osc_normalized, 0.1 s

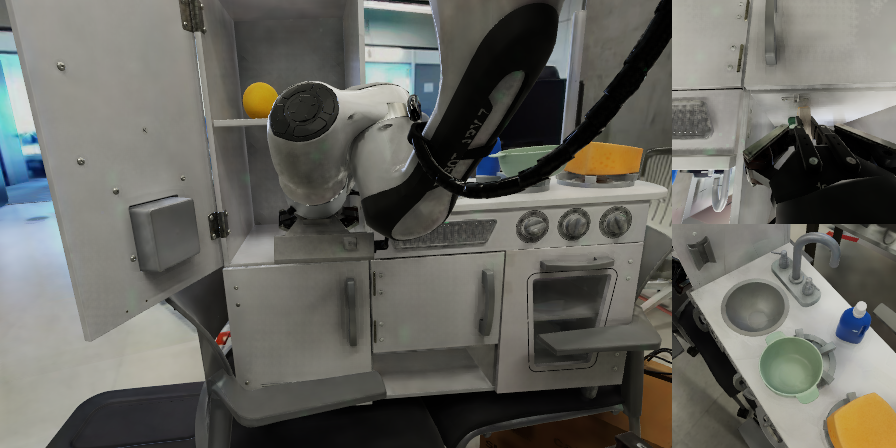R 846 230 35, 77 -24 -59, 29 96 0, 16. Camera 211 407 215, 92 -30 -24, -32 -95 -5

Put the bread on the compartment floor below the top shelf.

[0.004, -0.001, -0.005, 0.000, 0.000, 0.000, 1.00]
